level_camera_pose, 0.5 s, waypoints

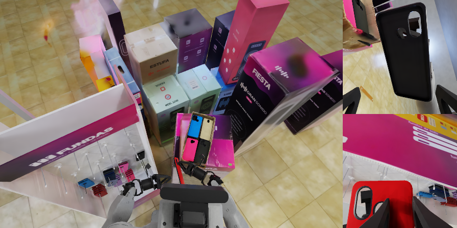R 52 1129 309, -84 9 53, 25 94 24, 27. L -22 1129 230, 94 7 32, 17 -94 -29, 89. Camera 1348, 0 87 49, 100 0 0
R513782327416509553525594524027 L494782307594507532517406471089

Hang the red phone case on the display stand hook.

R511782324413497549511596526016 L497781307596498527505404473089
